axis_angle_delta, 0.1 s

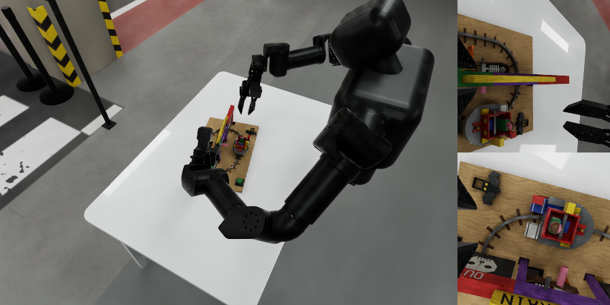R 473 -153 168, 7 19 -98, 86 49 15, 32. L 480 109 191, 24 -83 -51, -96 -27 -1, 17. Camera 49 745 1082, 31 -55 -78, -87 -50 0

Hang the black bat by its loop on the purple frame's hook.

right position: -0.7 -2.1 -2.3; rotation: 0.15 0.49 -0.86 7.0; gripper: 3.1
left rotation: -0.80 -0.59 0.12 0.1; gripper: 1.8
